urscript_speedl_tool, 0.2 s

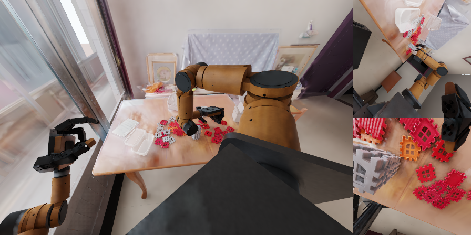R 273 639 657, 11 98 -17, -98 13 11, 70, tips -95 -71 152, -118 -143 155, -93 -160 151, -38 -91 41, -19 -109 34. L -334 357 302, 97 -2 26, -26 -10 96, 69, tips -93 70 152, -117 143 154, -92 160 151, -37 91 42, -18 109 35. Base. Head -38 42. Camera 686, 0 66 75, 100 0 0

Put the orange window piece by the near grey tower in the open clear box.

speedl(in_tool([0.048, 0.004, 0.051, 0.01, 0.07, 0.00]), a=5) # right
rq_move(138) # right
set_thumb([0.000, 0.000, 0.000]) # right
set_index([0.000, 0.000, 0.000]) # right
set_middle([0.000, 0.000, 0.000]) # right
set_ring([0.000, 0.000, 0.000]) # right
set_little([0.000, 0.000, 0.000]) # right
speedl(in_tool([0.000, 0.000, 0.000, 0.00, 0.00, 0.00]), a=5) # left
rq_move(140) # left
set_thumb([0.000, 0.000, 0.000]) # left
set_index([0.000, 0.000, 0.000]) # left
set_middle([0.000, 0.000, 0.000]) # left
set_ring([0.000, 0.000, 0.000]) # left
set_little([0.000, 0.000, 0.000]) # left
set_base([0.000, 0.000, 0.00])
set_head([0.00, 0.00])
